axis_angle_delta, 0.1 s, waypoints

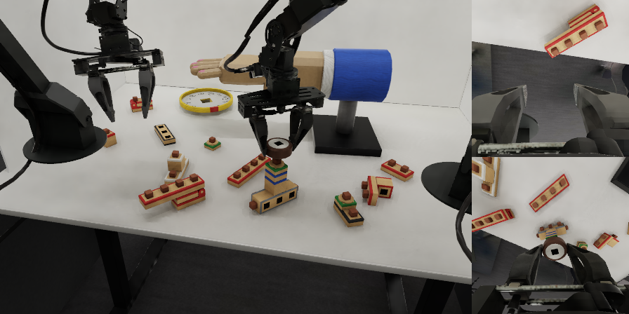R 164 -26 135, 2 0 -100, 49 -87 1, 51. L 110 240 203, -35 -20 -92, 25 -96 12, 51. Camera -451 -73 476, 84 17 -52, 20 -98 0

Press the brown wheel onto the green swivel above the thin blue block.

right position: -0.3 0.0 -0.2; rotation: -0.12 0.05 0.99 0.7; gripper: 1.1
left position: 0.1 0.0 0.1; rotation: -0.47 -0.26 -0.84 0.6; gripper: 5.2
